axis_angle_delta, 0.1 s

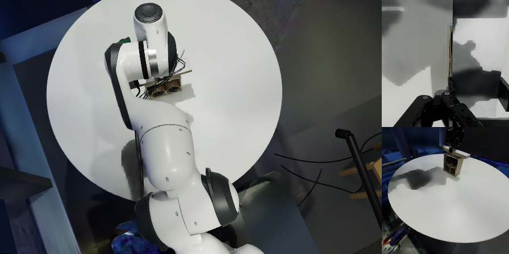R 680 -60 160, -1 2 -100, 100 -8 -1, 53. Camera 203 19 1212, 23 -10 -97, -38 -92 0

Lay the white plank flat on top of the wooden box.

position: 0.2 -0.4 -0.5; rotation: -0.86 -0.21 -0.46 2.0; gripper: 1.2
